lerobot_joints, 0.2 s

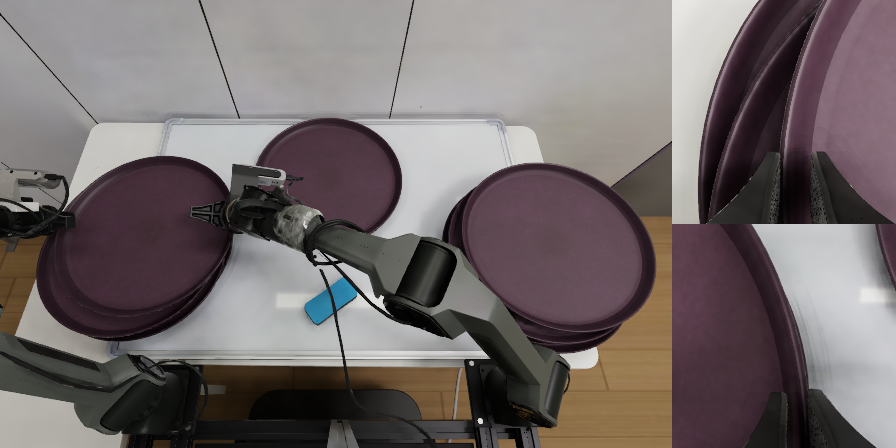R joints 62 136 -117 -14 43 68, 321 199 109, 38 39 -84, 8 -91 -40, 8. L joints 51 106 -66 -38 48 78, 323 538 109, 47 -13 -87, -11 -99 9, 11. Camera -1 -2 761, 42 -1 -91, -2 -100 0
{"right_j1.pos": 61.6, "right_j2.pos": 136.4, "right_j3.pos": -116.8, "right_j4.pos": -14.0, "right_j5.pos": 43.2, "right_j6.pos": 68.1, "right_grip.pos": 8, "left_j1.pos": 50.6, "left_j2.pos": 105.9, "left_j3.pos": -66.5, "left_j4.pos": -37.6, "left_j5.pos": 48.0, "left_j6.pos": 78.5, "left_grip.pos": 11}

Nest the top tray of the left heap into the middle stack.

{"right_j1.pos": 56.8, "right_j2.pos": 127.7, "right_j3.pos": -105.4, "right_j4.pos": -12.9, "right_j5.pos": 39.2, "right_j6.pos": 64.4, "right_grip.pos": 0, "left_j1.pos": 42.0, "left_j2.pos": 100.6, "left_j3.pos": -64.4, "left_j4.pos": -36.5, "left_j5.pos": 45.7, "left_j6.pos": 69.4, "left_grip.pos": 0}
